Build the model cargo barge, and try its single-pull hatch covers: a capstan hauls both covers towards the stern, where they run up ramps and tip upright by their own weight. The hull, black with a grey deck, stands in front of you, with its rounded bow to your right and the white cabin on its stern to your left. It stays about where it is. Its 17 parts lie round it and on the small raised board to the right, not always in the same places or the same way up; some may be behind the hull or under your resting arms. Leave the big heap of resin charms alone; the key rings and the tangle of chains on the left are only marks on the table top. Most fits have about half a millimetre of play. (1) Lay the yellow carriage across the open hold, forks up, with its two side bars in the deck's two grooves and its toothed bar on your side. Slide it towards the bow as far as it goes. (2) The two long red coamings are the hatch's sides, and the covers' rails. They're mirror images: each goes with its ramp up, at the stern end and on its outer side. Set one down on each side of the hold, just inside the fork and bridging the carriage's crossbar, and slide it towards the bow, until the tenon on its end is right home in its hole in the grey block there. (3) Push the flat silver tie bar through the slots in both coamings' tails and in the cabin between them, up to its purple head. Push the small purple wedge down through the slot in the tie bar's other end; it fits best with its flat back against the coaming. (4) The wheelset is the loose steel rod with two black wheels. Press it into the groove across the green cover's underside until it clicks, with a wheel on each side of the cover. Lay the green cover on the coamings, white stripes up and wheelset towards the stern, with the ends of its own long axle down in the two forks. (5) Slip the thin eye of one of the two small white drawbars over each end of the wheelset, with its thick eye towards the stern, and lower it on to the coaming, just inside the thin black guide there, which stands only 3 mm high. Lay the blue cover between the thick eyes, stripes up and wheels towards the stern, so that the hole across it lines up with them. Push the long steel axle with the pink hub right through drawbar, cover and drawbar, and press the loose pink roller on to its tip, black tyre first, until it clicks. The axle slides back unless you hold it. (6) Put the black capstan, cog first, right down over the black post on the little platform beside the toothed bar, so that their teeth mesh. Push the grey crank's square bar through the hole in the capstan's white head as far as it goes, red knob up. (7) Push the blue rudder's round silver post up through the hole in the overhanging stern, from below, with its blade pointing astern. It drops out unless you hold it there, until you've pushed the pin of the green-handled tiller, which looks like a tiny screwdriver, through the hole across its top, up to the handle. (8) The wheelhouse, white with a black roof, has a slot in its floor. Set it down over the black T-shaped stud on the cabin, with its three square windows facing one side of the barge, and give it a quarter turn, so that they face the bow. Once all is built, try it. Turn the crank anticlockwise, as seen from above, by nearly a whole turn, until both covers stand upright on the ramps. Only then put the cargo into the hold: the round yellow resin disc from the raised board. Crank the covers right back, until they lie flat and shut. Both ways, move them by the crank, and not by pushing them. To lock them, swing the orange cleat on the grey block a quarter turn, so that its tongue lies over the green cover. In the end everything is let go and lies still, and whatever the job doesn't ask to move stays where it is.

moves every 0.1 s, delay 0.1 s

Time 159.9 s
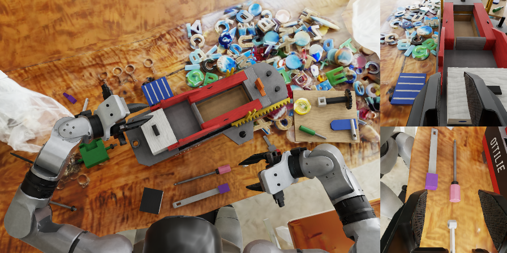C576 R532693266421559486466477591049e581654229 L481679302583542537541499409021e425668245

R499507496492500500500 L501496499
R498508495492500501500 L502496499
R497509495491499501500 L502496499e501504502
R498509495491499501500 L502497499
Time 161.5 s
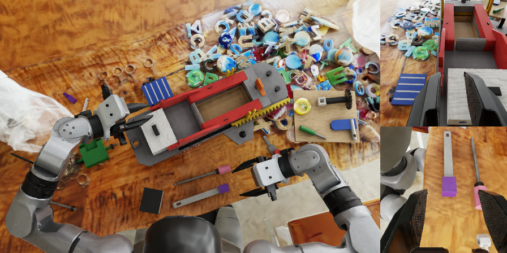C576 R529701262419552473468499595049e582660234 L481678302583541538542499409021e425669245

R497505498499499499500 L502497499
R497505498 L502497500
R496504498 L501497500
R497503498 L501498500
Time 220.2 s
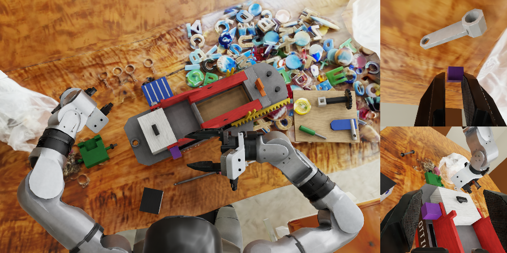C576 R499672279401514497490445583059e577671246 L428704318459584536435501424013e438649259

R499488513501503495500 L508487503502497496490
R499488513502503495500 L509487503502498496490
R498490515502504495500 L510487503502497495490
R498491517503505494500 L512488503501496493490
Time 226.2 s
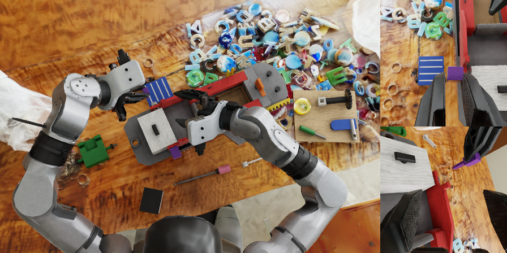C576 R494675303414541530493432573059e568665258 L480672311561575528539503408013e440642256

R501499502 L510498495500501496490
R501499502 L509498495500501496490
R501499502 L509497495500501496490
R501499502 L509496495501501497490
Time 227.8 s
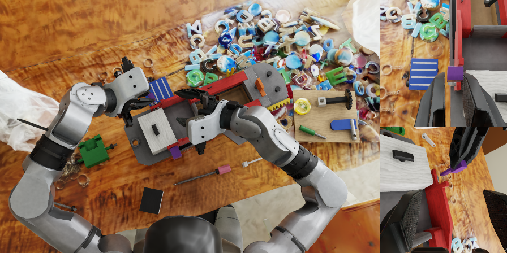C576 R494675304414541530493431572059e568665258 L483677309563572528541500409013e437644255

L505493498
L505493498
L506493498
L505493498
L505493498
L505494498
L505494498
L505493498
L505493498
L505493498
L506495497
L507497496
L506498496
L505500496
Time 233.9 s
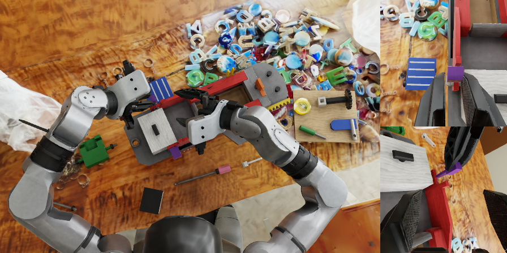C576 R494675304414541530493431572060e568665258 L483678308563572529541500409013e437645255

L501506498
L501508498
L500509498
L499511498
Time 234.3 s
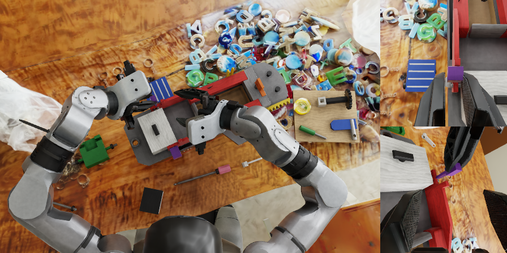C576 R494675304414541530493431572060e568665258 L483678309564571529540501408013e436645255

L499512497
L499514497498499502490
L498515497497499502490
L498515497496499502490
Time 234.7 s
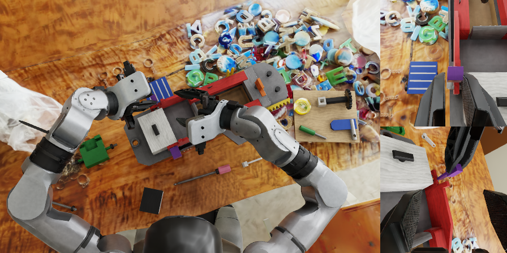C576 R494675304414541530493431572060e568665258 L484678309565570531540503408013e436645254

L498514496495499503490
L498514496495499503490
L498514496495499503490
L497514496495499503490
L498514496495499503490
L498514496495499503490
L498514496495499503490
L498514496495500503490
L497514496495500503490
L498514496496500503490
L498515495495500503490
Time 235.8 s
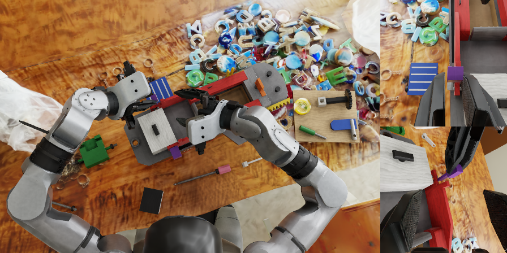C576 R494675304414541530493431572060e568665258 L484678309565569531540503408013e436645254

L498515495495499503490
L497514496495499503490
L497511496495499503490
L497509496495499504490
L497506495495499504490
L496504496496499504490
L496504496496499503490
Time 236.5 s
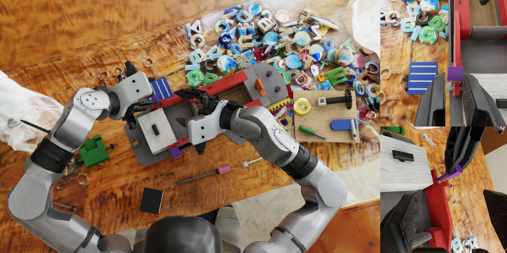C576 R494675304414541530493431572060e568665258 L484678309563571530540503409013e436645254

L497504497497499502490
L497505498497499502490
L497505498
L498505498
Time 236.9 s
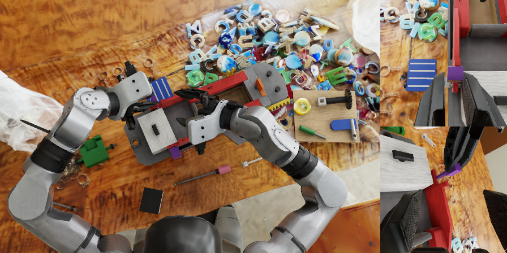C576 R494675304414541530493431572060e568665258 L484678308562572530541502409013e437645255

L497504498
L498504498
L498504498
L498504499
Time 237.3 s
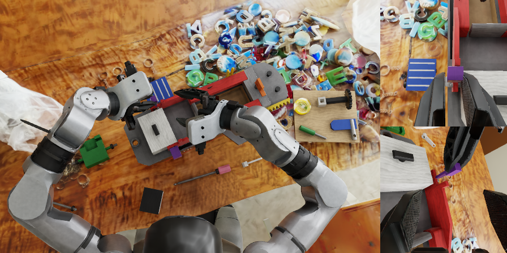C576 R494675304414541530493431572060e568665258 L484678308562573529541502409013e437644255

L498505498
L498504498
L498504498
L498505498
L498504498
L498504498
L498504498
L498504498
L498505498
L498504499
L499504499
L498504499
L498504499
L498504499
L498504499
L498504499
L498504498
L498505498
L498505498
L499504499
L499505499
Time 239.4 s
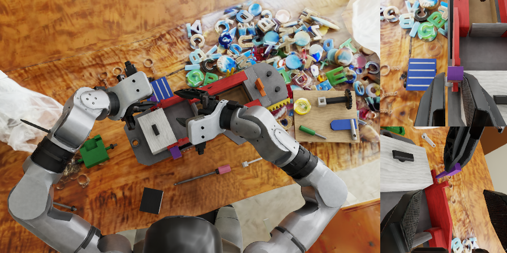C576 R494675304414541530493431572060e568665258 L484678308562573529541502409013e437644255

L498505499
L498504499
L499504499
L499505499
L498504499
L498504499
L498505499
L498505499
L499504499
L499505499
L498504499
L498504499
L498504498
L497504498
L498504498
L498504498
L498504498
L498504498
L498504498
L498504498
L498504498
L499504498
L499504498
L499504498
L498504498
L499504498
L499504498
L499504498
L499504498
L499505498497500501490
L498506498496500501490
L498505498496499501490
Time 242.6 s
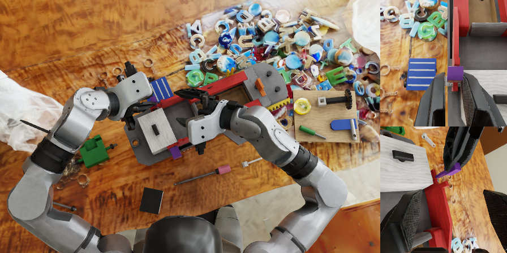C576 R494675304414541530493431572060e568665258 L483678308562573529540502409013e437644254

L497505498496499501490
L498505498497499501490
L498505498
L498505498
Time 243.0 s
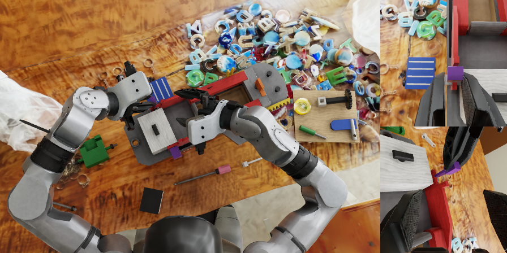C576 R494675304414541530493431572060e568665258 L483678308562573528541501409013e437644254

L498505498
L498505498
L498505499
L498505498
L498505498
L498505498
L498505499
L498505498
L498505498
L498505498
L498507498
L498509498
L498509499
L498508500
L498508500497499501490
L500508499497499501490
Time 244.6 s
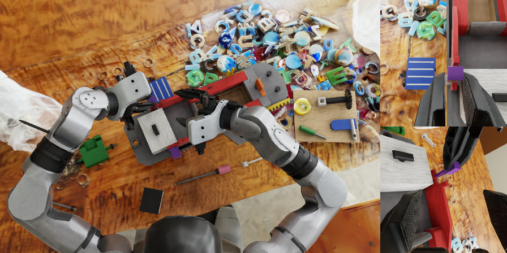C576 R494675304414541530493431572060e568665258 L483678308562573528540501409013e437644254

L500508498497500501490
L501508496497500501490
L500508496497500501490
L499508496497500501490
L498508496497500501490
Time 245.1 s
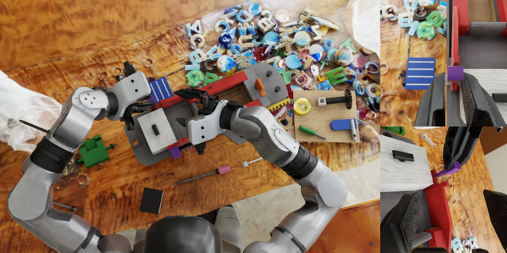C576 R494675304414541530493431572060e568665258 L483678308563573529541501409013e437644254

L497508497497499501490
L496508498497499502490
L496508500497499502490
L497508500497499502490
L498508500497499501490
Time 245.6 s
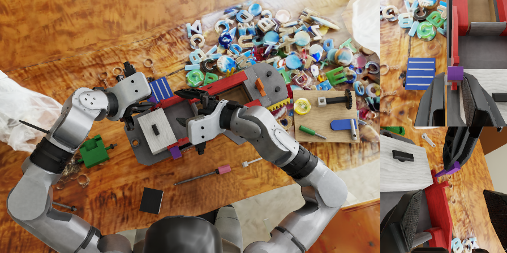C576 R494675304414541530493431572060e568665258 L483678308563573528540501408013e436644254

L499508499497499501490
L499507498
L499510498497499501490
L499512497497499501490
L499513497497499501490
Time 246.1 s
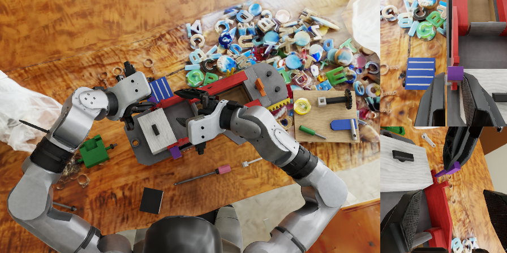C576 R494675304414541530493431572060e568665258 L483678308563572529540501409013e436645254

L498514498497499502490
L499516498497500502490
L499517498497500502490
L499516497497500502490
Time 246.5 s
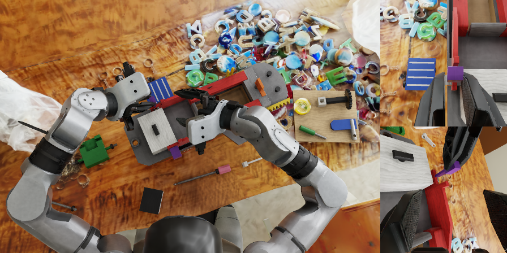C576 R494675304414541530493431572060e568665258 L483678308564571529540502408013e436645254

L499515497496499503490
L499515497496499503490
L499516497495499503490
L499516497495499503490
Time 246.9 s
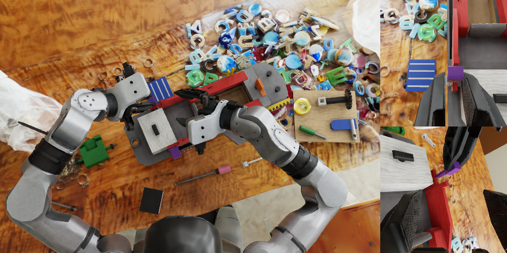C576 R494675304414541530493431572060e568665258 L483678308564571530540502409013e436645254

L499516497495499503490
L499516497495499503490
L499516497495500503490
L499516497495500503490
L499516497495500503490
L499516497496499503490
L499516497496499503490
L499516497495500503490
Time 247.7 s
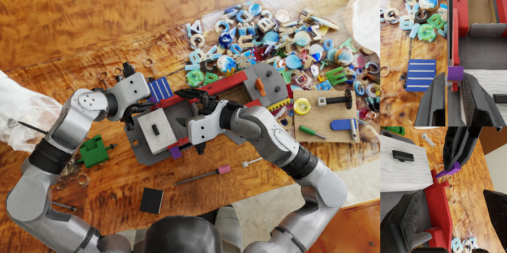C576 R494675304414541530493431572060e568665258 L483678308564571530541503409013e436645254

L499516497495500503490
L498516497495500503490
L498516497495499503490
L498516497495499503490
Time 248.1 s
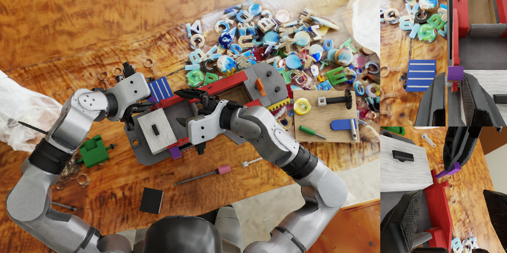C576 R494675304414541530493431572060e568665258 L483678308564571530540502408013e436645254

L498513498495500503490
L497511500495500503490
L496508501495500503490
L495506502496500502490
L495504502496500502490
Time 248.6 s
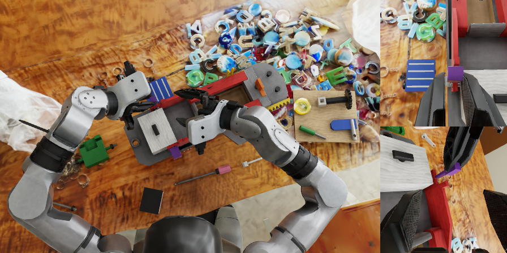C576 R494675304414541530493431572060e568665258 L483678308564572527539500408013e437645255

L495502503497499502490
L494502504498498502490
L495503502
L496503502
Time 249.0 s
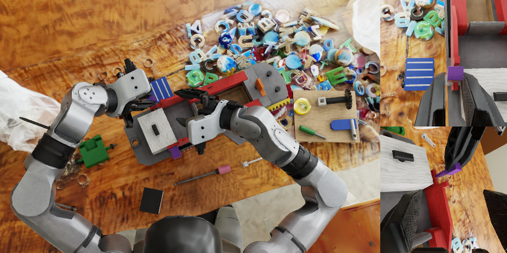C576 R494675304414541530493431572060e568665258 L483678309563573525538498407013e438644256

L496503502
L496503502
L496503502
L496503502
L496503502
L496503502
L497503502
L497503502
L497503502
L497503502
L496503502
L497503502
L497503502
L497503502
L496503502
L497503502
L497503502
L496504502
L495504503
L495504503
L495504502
L496504502
